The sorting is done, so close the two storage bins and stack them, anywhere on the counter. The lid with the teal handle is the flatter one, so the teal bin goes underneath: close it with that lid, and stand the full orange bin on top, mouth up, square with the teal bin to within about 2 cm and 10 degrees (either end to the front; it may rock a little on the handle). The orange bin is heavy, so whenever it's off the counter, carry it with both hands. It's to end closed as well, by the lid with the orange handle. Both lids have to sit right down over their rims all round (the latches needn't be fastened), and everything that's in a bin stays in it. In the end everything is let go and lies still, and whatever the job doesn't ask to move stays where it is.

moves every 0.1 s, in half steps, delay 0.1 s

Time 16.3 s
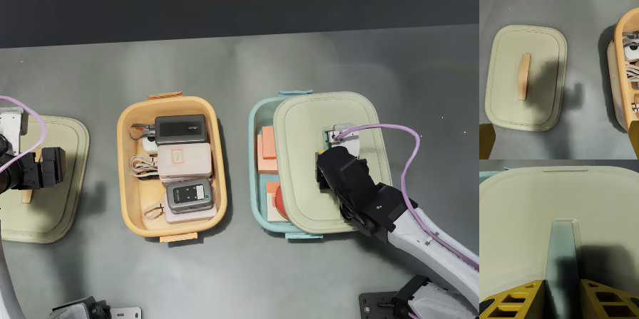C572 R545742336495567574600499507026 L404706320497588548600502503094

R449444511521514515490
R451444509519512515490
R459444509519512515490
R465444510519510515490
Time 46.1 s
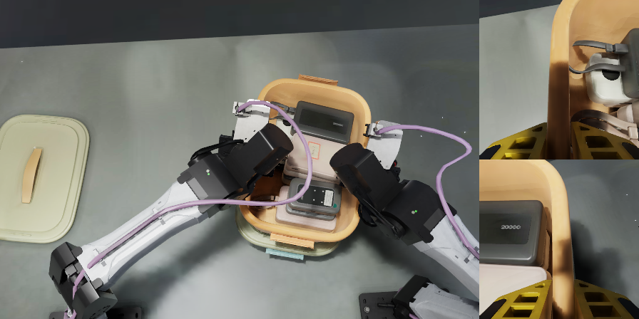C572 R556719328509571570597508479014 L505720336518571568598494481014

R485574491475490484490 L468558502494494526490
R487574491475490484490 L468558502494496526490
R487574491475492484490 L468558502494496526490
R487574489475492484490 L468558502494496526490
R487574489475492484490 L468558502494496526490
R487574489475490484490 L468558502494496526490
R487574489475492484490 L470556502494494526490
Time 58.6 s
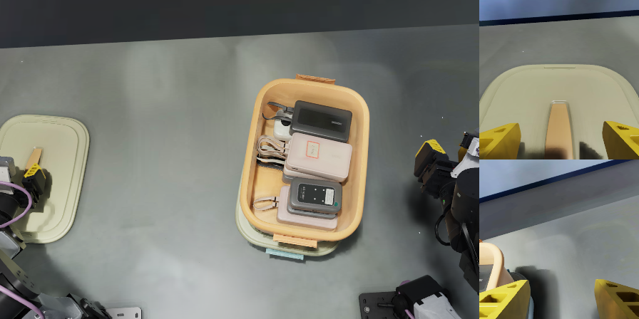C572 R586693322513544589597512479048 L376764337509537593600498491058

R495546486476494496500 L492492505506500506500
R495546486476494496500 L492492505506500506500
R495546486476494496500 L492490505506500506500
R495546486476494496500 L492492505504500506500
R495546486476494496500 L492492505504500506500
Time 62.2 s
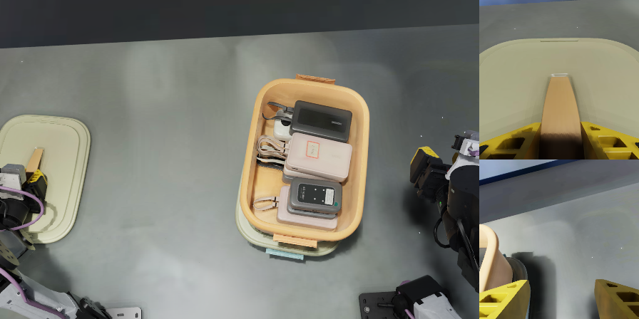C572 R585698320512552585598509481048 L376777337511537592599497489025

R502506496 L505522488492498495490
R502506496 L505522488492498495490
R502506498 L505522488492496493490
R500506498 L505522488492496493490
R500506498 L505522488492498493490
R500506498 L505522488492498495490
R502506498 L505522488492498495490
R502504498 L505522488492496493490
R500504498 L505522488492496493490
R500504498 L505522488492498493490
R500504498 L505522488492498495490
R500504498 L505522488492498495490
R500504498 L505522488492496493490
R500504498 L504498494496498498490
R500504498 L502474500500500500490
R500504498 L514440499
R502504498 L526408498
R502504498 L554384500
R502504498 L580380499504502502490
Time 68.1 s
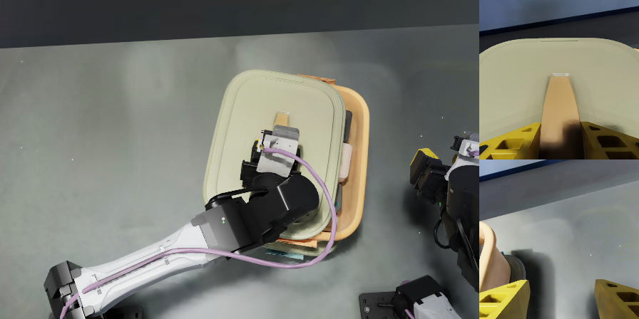C572 R585699320512553584598509480048 L517705327520541589598500479026

L534460500511488489490
L532464496511490489490
L526466498511490489490
L518468497511492491490
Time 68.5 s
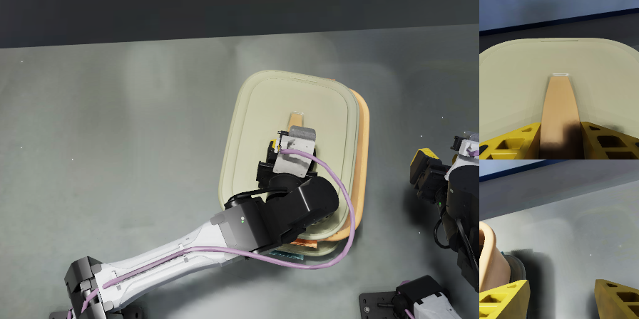C572 R585699320512553584598509480048 L523705327520540590598499479026

L508464501511490491490
L508462499511490491490
L510462499511492491490
L512464497511492491490
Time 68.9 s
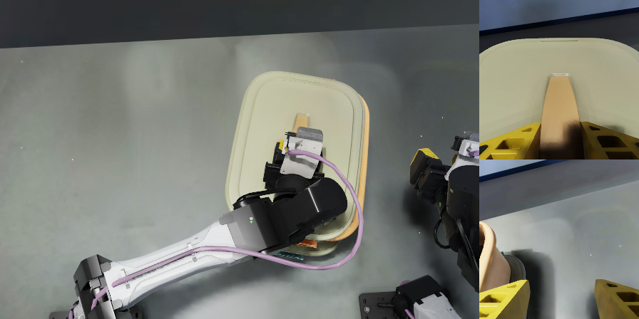C572 R585699320512553584598509480048 L526705327519540590598499480026

L514466497511492491490
L510466499511492491490
L506464498511492491490
L500464500511492491490
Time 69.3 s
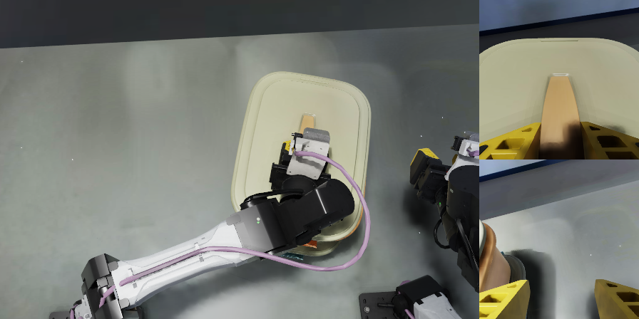C572 R585699320512553584598509480048 L528706327520540590598499479026

L498462500511490491490
L498462500511490489490
L498462500511492489490
L498464500511492491490
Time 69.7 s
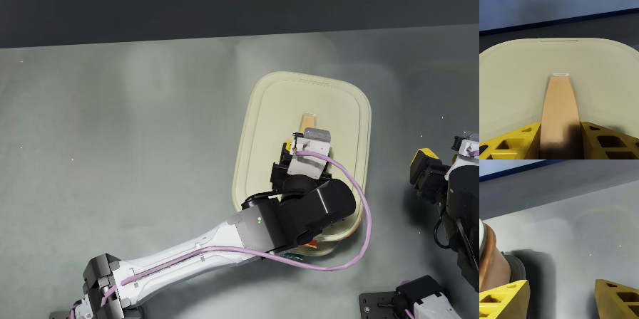C572 R585699320512553584598509480048 L528705327519540590598499480026

L498464500511492491490
L498464500511492491490
L498464500511492491490
L498464500511492491490
L498468500509494491490
L498476500507494492490
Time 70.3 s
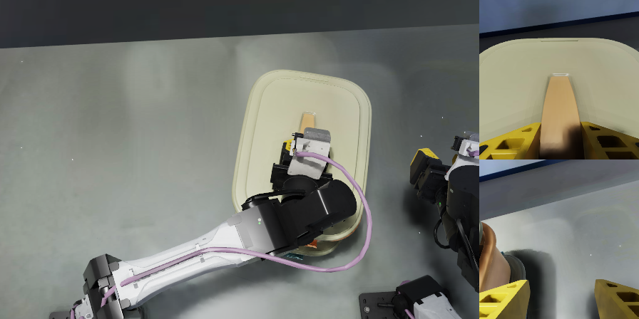C572 R585699320512553584598509480048 L528703327518537591598498481026

L500484502504496494490
L500488500502498494490
L502492500
L502496500
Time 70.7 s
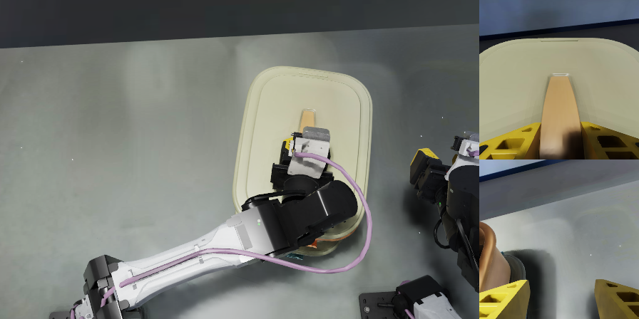C572 R585699320512553584598509480048 L528702327517536592598497483026

L502496500
L502496500
L502496500
L502496500
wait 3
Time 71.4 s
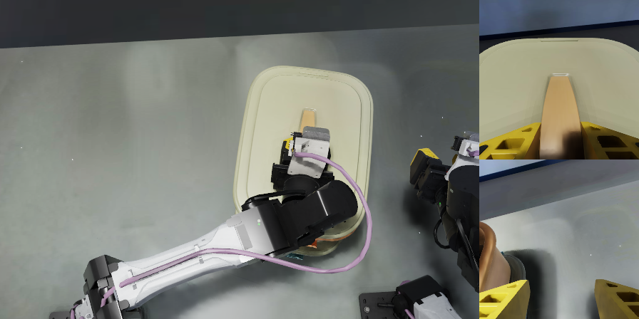C572 R585699320512553584598509480048 L528701327518535592598496483026

hold
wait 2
L502520496496500506490
L506538494493500510490
L506554494491502511490
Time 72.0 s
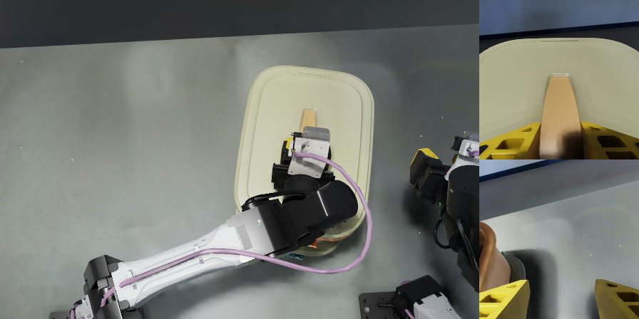C572 R585699320512553584598509480048 L528702327518535592598495483026

L504562496493502512490
L500570496491504515490
L500572494489504519490
L500558496489506517490
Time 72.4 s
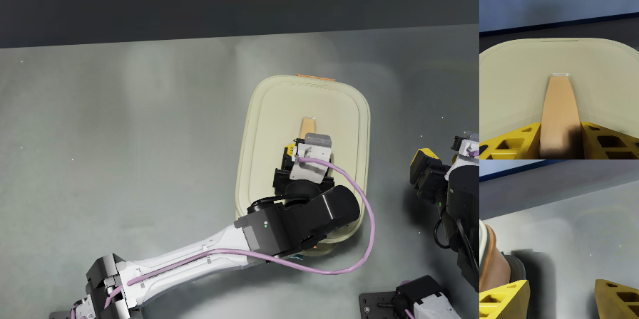C572 R585699320512553584598509480048 L529709326517538591598498483026

L498562496487506521490
L506564500487506519490
L514566503487508517490
L524568506485510513490
L532566506485512511490
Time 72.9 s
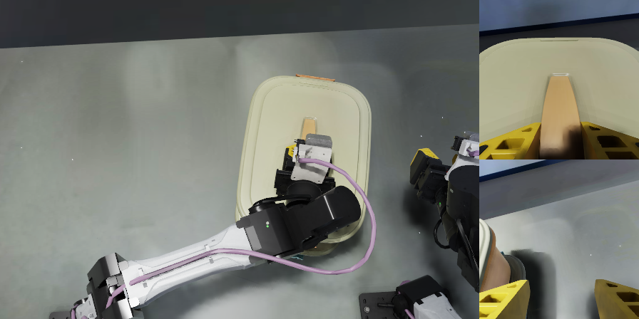C572 R585699320512553584598509480048 L530710326517538591598498483026

L534566504485512509490
L532562504486512505490
L524568506484510507490
L522576505483508511490
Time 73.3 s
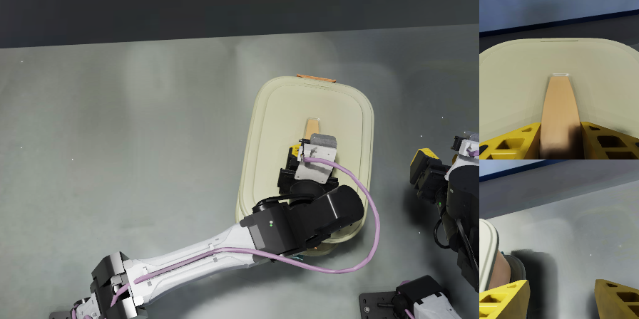C572 R585699320512553584598509480048 L531710327517539591598500482026

L516582503481508519490
L510588503480508523490
L506594500478506527490
L502598498478508531490
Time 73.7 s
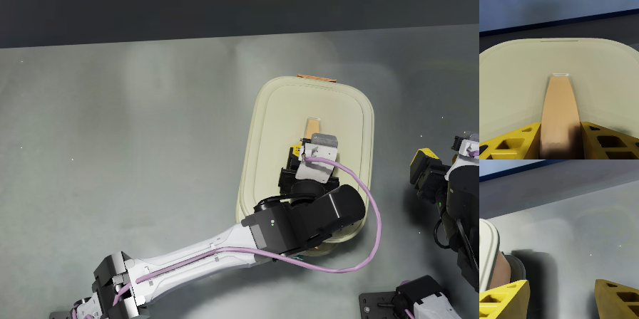C572 R585699320512553584598509480048 L531710327517539591598500482026

L498602496478508535490
L492606493477508539490
L491608489475508542490
L491608489475508542490
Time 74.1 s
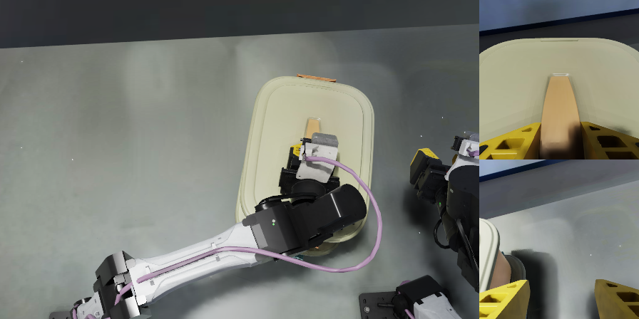C572 R585699320512553584598509480048 L531710327516540590598500482026

L491608489475508542490
L489608489475508540490
L489608489477510541490
L489608489477510541490
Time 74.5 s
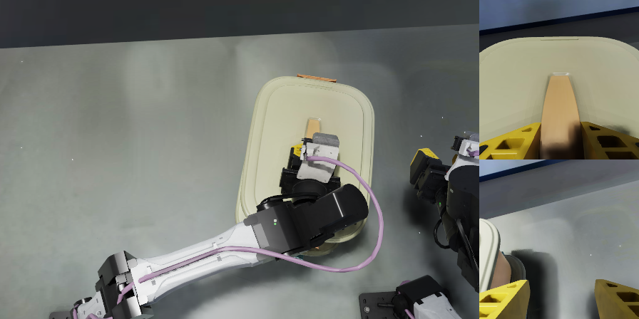C572 R585699320512553584598509480048 L531710327516540590598501483026

L491608489477510541490
L491608489477510541490
L489608489477510541490
L489608489477510541490
L497576492484506527514
L502544494491504513500
L500522498495502508519
L498502504500500502508
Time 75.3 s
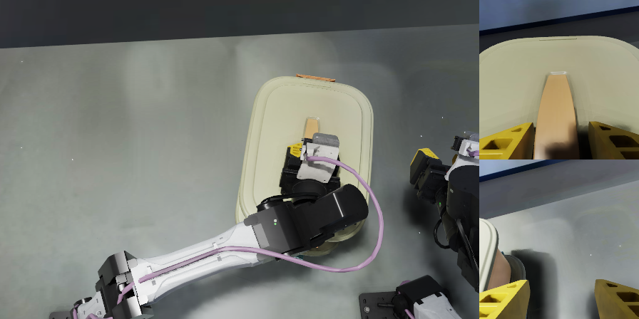C572 R585699320512553584598509480048 L531711327515540590598501483041

L496492498500500502510
L495484492498500502506
L488460469500500504513
L481446449500500506510
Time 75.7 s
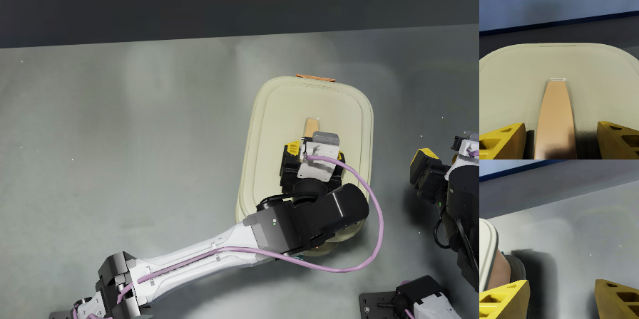C572 R585699320512553584598509480048 L532706326517538591599497483054

L467446422501500510506
L450448405503500512500
L419466428501498516500
L392468459501496512500
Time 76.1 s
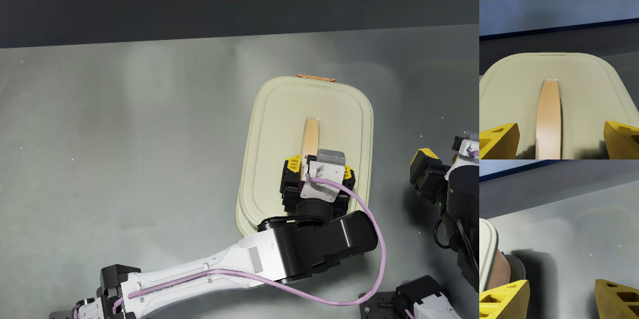C572 R585699320512553584598509480048 L531696312519535592598497480060

L381476486501494510500
L381486506499494510500
L391496517499496508500
L396504523497498510500
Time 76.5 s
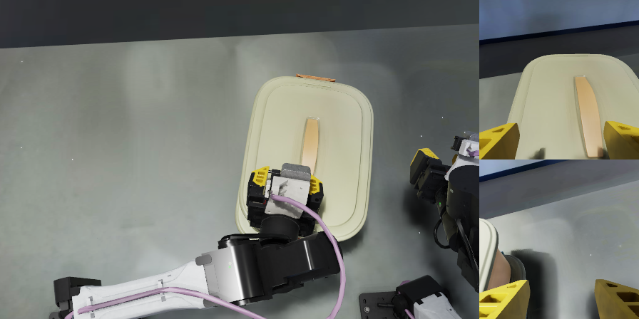C572 R585699320512553584598509480049 L514691310517534593599498483060

L429508517497500510500
L435506514495504508500
L431510511495506508500
L419516515493506512500
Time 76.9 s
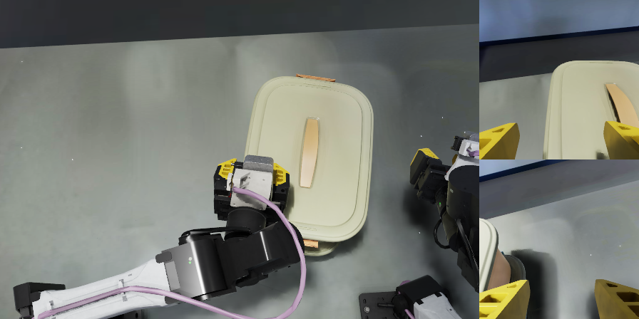C572 R585699320512553584598509480049 L502690313515533593599498485060

L433508512495506510500
L445506506495508508500
L458516505493508510500
L457522507493508512500
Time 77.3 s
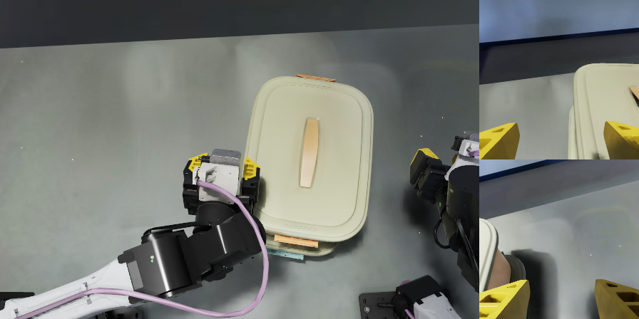C572 R585699320512553584598509480049 L491688314514532594599497486060

L461520507493508510500
L466520504493508510500
L474518502493508510500
L484520501493506510500
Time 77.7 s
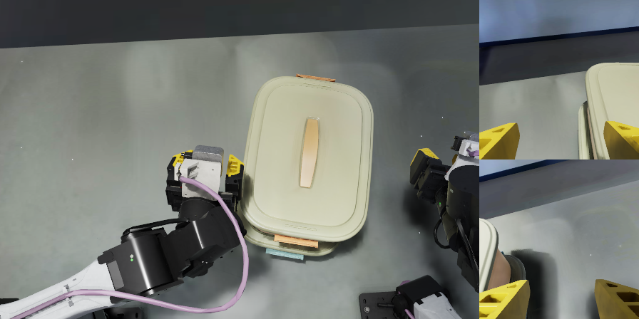C572 R585699320512553584598509480049 L486688315515532593599497485060

L484522501493506510500
L482524501493506510500
L476522502493506510500
L476518502493506510500
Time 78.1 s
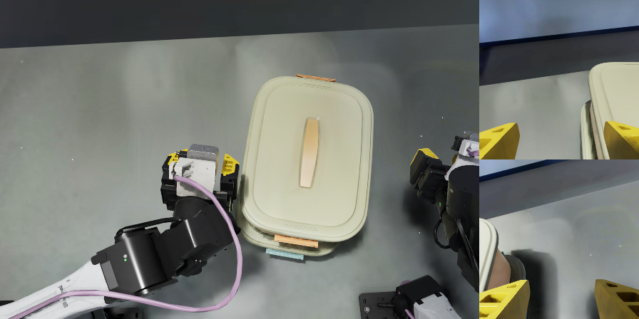C572 R585699320512553584598509480049 L484688316515533593599498485060

L482518501493506510500
L490522499493506510500
L494524498493506510500
L494524500493506510500
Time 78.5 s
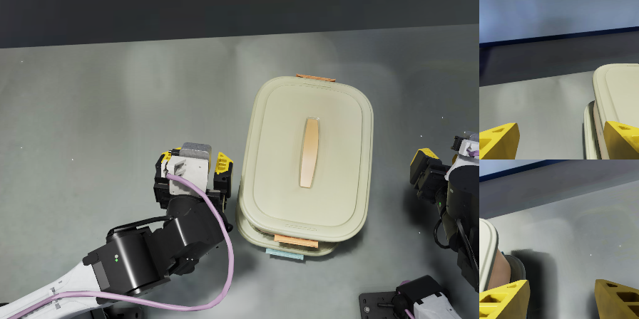C572 R585699320512553584598509480049 L483687316515533593599498485060

L494524500493506510500
L494522500493506510500
L494522498493506510500
L494522498493506508500
L494522500493506508500
L492522499493504508500
L492522499493504510500
L492522497493504510500
L492522497493504510500
L492522499493504510500
L492522499493504510500
L492522497493504510500
L492522499493504510500
L492522499493504510500
L492522497493504510500
L492522497493504510500
L492522499493504510500
L492522499493504510500
L492522497493504510500
L492522497493504510500
L492522499493504510500
L492522499493504510500
L492522499493504510500
L492522497493504510500
L492522499493504510500
L492522497493504510500
L492522497493504508500
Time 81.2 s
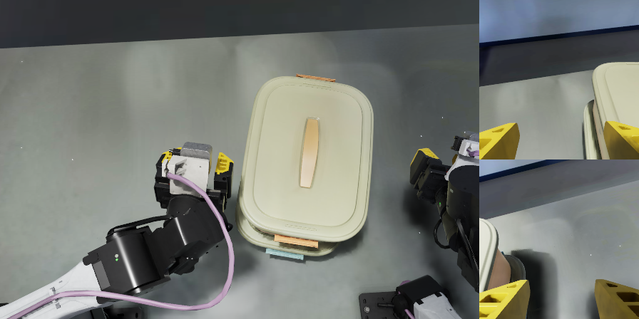C572 R585699320512553584598509480049 L483688316515533593599498484060

L492520497493504508500
L492520497495504508500
L494518498495504508500
L494518498495504508500
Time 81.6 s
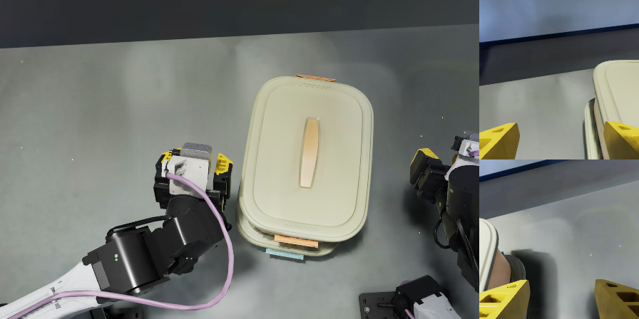C572 R585699320512553584598509480049 L482688316515533593599499484060

done
